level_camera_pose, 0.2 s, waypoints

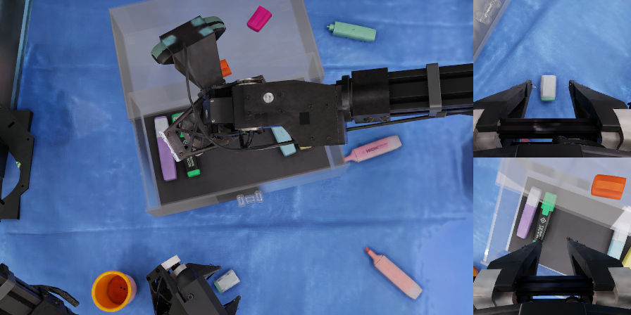R -65 655 212, -31 92 22, 82 14 56, 31. L -43 743 -23, 59 70 41, 57 1 -82, 47. Camera 782, -3 97 24, 100 3 0
R484664303469592522582514556031 L489686244559570541557501418047

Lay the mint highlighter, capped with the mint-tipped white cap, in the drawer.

R492664309470594517576513564031 L489686244559570541557501418049
